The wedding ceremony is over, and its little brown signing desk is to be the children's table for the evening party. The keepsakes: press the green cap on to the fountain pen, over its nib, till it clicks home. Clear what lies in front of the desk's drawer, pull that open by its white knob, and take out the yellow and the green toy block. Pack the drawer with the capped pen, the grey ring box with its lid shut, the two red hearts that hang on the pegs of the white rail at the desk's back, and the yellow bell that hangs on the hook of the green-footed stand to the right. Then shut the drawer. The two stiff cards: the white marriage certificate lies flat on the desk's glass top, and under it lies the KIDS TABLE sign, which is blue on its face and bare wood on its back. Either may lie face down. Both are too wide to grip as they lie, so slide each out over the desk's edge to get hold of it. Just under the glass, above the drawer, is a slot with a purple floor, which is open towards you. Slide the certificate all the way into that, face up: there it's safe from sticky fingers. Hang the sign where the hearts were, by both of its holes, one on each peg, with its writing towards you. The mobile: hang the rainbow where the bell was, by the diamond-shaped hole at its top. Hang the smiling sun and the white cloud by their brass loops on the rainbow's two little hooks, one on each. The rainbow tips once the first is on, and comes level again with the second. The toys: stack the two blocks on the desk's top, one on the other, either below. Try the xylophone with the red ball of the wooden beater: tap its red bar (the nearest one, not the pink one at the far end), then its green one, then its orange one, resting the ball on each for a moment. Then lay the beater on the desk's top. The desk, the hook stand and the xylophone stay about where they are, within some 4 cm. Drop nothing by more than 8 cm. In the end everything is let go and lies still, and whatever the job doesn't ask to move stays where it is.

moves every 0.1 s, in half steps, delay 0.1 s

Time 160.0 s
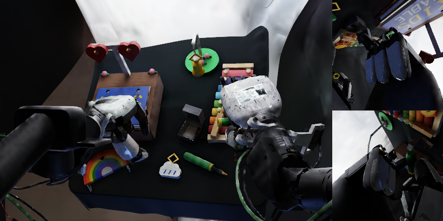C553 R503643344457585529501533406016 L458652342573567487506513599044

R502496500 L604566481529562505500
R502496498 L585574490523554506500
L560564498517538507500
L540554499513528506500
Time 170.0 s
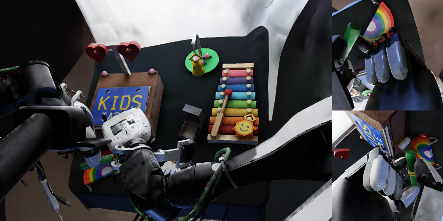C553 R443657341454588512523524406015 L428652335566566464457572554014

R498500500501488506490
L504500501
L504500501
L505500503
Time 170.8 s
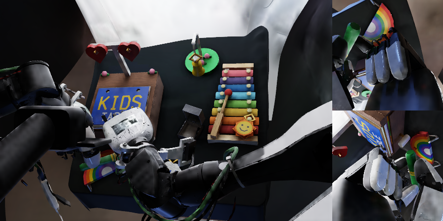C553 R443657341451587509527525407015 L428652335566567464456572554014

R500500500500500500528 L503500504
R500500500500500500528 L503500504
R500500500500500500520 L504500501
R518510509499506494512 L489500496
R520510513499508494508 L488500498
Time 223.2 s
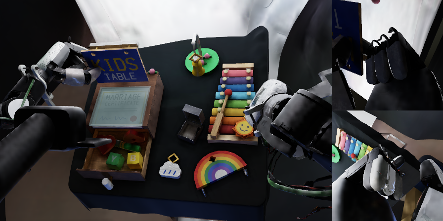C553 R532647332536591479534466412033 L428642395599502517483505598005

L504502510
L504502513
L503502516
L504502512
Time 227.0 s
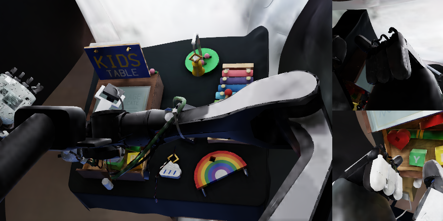C553 R431661345522597512593483468042 L379643378508592538560465572016

hold
hold
hold
hold
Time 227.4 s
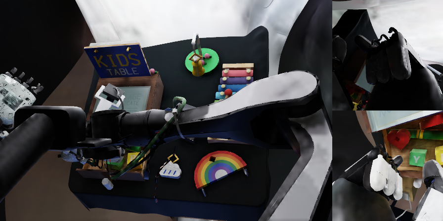C553 R431661345522597512593483468042 L379643378508592538560465572016

hold
hold
hold
hold
hold
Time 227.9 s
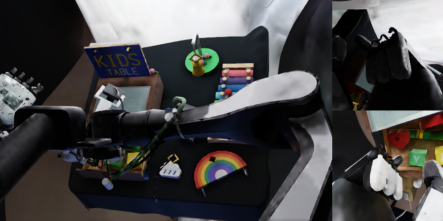C553 R431661345522597512593483468042 L379643378508592538560465572016

hold
hold
hold
hold
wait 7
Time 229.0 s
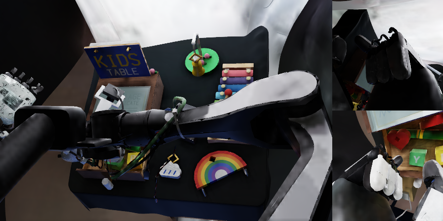C553 R431661345522597512593483468042 L379643378508592538560465572016

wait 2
R500516502500500500505
R503530504500500500505
R502542502500500500505
R502546502500500500505
R500534500500500500493
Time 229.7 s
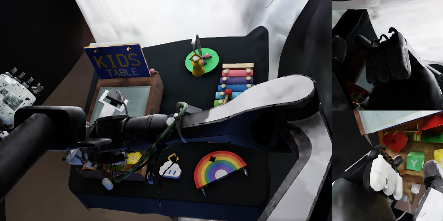C553 R432666346521597513593483469042 L379643378508592538560465572016

R502524498498500500492
R504516497498500498460
R506512499498502498461
R504508497498502498475
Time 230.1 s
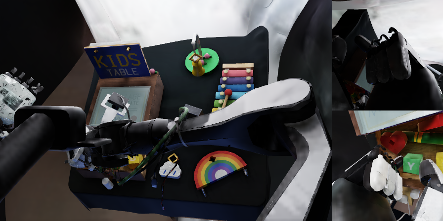C553 R431669346521597513594484469030 L379643378508592538560465572016

R504508497498500498475
R504508497498500498475
R504508497
R504506497
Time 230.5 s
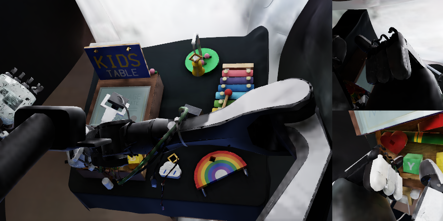C553 R431669346521597513594484470030 L379643378508592538560465572016

R504506497
R504506497
R504506497
R504506499
R504506499
R504506497
R504506497
R504506497
R504506497
R502506498
R502506498
R502506498
R504506497
R503506495
R501506496
R501506496
R503472495
R504440497
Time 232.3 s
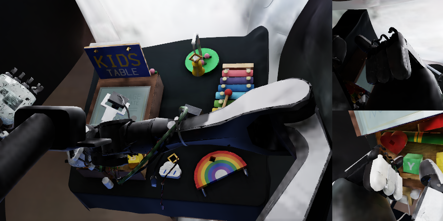C553 R431669346521597512594483469030 L379643378508592538560465572016

R490412536502512500490
R470392574505522503490
R475402608507530503490
R486420622504532501490
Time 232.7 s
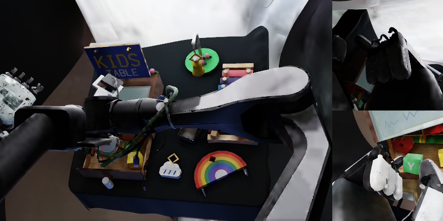C553 R430655352523597507590482460030 L379643378508592538560465572016

R488462622502532502490
R485496616502530500490
R478510585502520500490
R469508558504514501490
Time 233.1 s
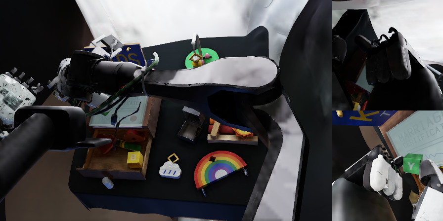C553 R429650375525597503579482441030 L379643378508592538560465572016

R472498529504506501490
R479494508
R488490502
R494490503
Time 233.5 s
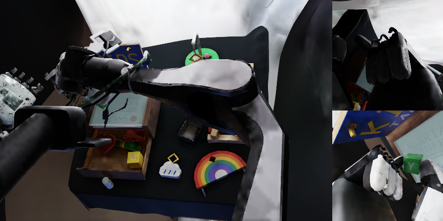C553 R426651380525597502576482438030 L379643378508592538560465572016

R497490505
R496490503
R496494503
R498496500
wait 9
R496500501504502499490
R494502501508502499490
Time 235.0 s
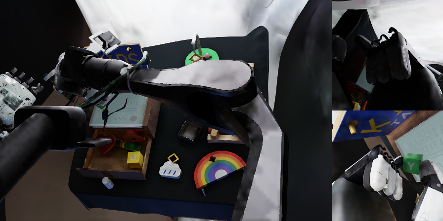C553 R426651380525597503576483437030 L379643378508592538560465572016

R494510499506500499490
R493516495
R495514495500498498524
R497506496500500498524
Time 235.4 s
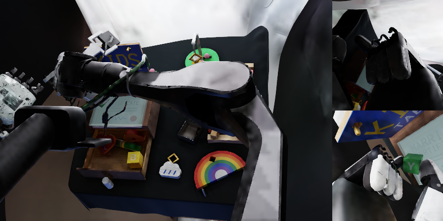C553 R425652381525597507575485436030 L379643378508592538560465572016

R495502497500500500519
R498502498500500500511
R500500498500500500508
R500500498500500500507
